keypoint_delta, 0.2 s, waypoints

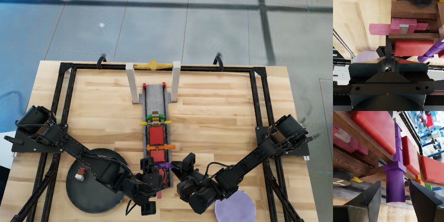R 49 941 185, -76 39 52, -3 -82 57, 30. L 1 916 109, 71 71 1, -6 4 100, 8. Camera 1037, 2 92 40, 100 -2 0

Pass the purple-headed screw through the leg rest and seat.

R500514492500483522501466510 L500500500500500492499501508
